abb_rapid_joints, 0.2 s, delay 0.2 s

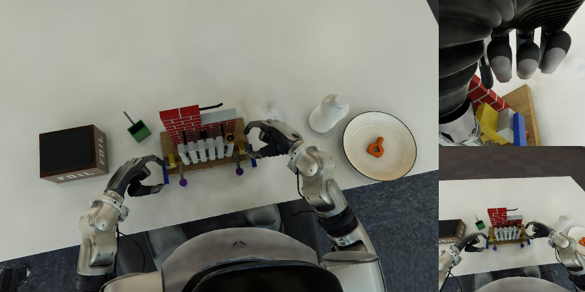R joints 3 -29 17 -28 -33 26 39, 267 -60 87, -6 71 -70, -100 -7 2, 42, tips -9 -64 139, -9 -120 138, 3 -76 82, 19 -75 79, 34 -83 75. L joints 29 34 4 -30 15 8 -31, 211 150 81, -1 -71 -70, 100 3 -5, 42, tips -13 70 134, -13 124 132, 1 81 78, 15 83 79, 31 83 74. Camera 83 26 718, 28 -2 -96, -8 -100 0
T_ROB_R: MoveAbsJ [2.6,-28.7,16.6,-28.4,-33.0,25.8,38.5], vmax, fine, tool0;
T_ROB_R: g_MoveTo 42.1;
T_ROB_R: Set_thumb [-9.0,-64.0,138.7];
T_ROB_R: Set_index [-9.0,-119.8,137.8];
T_ROB_R: Set_middle [3.2,-75.5,82.1];
T_ROB_R: Set_ring [19.2,-75.3,79.0];
T_ROB_R: Set_little [34.1,-82.8,74.7];
T_ROB_L: MoveAbsJ [28.8,34.0,4.0,-30.0,15.5,7.5,-30.8], vmax, fine, tool0;
T_ROB_L: g_MoveTo 41.6;
T_ROB_L: Set_thumb [-12.7,69.6,134.3];
T_ROB_L: Set_index [-13.2,124.4,132.3];
T_ROB_L: Set_middle [1.3,81.5,77.8];
T_ROB_L: Set_ring [15.0,82.9,79.1];
T_ROB_L: Set_little [31.0,82.6,73.9];

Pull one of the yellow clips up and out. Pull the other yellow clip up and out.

T_ROB_R: g_MoveTo 39.9;
T_ROB_R: Set_thumb [-9.0,-63.9,138.7];
T_ROB_R: Set_index [-9.0,-119.9,137.8];
T_ROB_L: MoveAbsJ [20.8,28.7,-2.1,-34.2,23.0,24.2,-28.0], vmax, fine, tool0;
T_ROB_L: g_MoveTo 39.0;
